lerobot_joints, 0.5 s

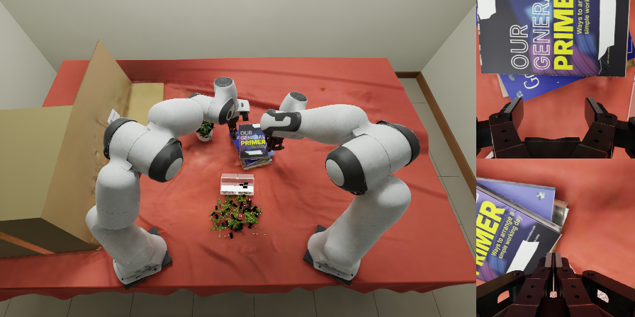R joints -11 8 -25 -136 29 139 13, 442 -157 141, -12 24 -96, -85 -53 -3, 1. L joints 15 26 9 -108 -14 135 18, 530 10 154, -2 -11 -99, -100 -5 2, 60. Camera -186 8 1181, 48 -1 -88, -2 -100 1
{"right_j1.pos": -11.0, "right_j2.pos": 7.9, "right_j3.pos": -24.8, "right_j4.pos": -136.4, "right_j5.pos": 28.8, "right_j6.pos": 138.8, "right_j7.pos": 12.5, "right_grip.pos": 1, "left_j1.pos": 15.5, "left_j2.pos": 25.6, "left_j3.pos": 9.5, "left_j4.pos": -107.6, "left_j5.pos": -14.4, "left_j6.pos": 134.7, "left_j7.pos": 18.3, "left_grip.pos": 71}

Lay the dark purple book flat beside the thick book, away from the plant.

{"right_j1.pos": -14.4, "right_j2.pos": 17.2, "right_j3.pos": -27.6, "right_j4.pos": -126.2, "right_j5.pos": 35.1, "right_j6.pos": 138.7, "right_j7.pos": 28.4, "right_grip.pos": 0, "left_j1.pos": 16.8, "left_j2.pos": 31.0, "left_j3.pos": 7.5, "left_j4.pos": -109.6, "left_j5.pos": -17.3, "left_j6.pos": 143.6, "left_j7.pos": 22.3, "left_grip.pos": 71}
